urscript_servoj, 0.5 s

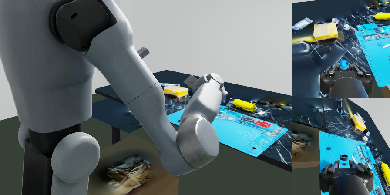R joints -41 55 6 94 -19 -14 -47, 587 -130 55, 58 50 -65, 81 -22 55, 31. L joints -23 -46 75 -93 -115 24 -38, 630 139 72, 57 -15 -81, -26 -97 0, 31. Camera -352 -703 511, 69 64 -33, 68 -73 0
servoj([-0.7144, 0.9583, 0.1016, 1.6492, -0.3356, -0.2486, -0.8266]) # right
rq_move(180) # right
servoj([-0.4035, -0.8060, 1.3098, -1.6230, -2.0012, 0.4105, -0.6637]) # left
rq_move(178) # left

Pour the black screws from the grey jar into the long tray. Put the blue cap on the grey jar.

servoj([-0.7950, 1.3391, 0.2171, 1.4674, -0.0909, -0.2702, -0.6875]) # right
rq_move(226) # right
servoj([-0.4335, -0.7964, 1.3091, -1.6901, -2.0092, 0.4397, -0.6754]) # left
rq_move(211) # left
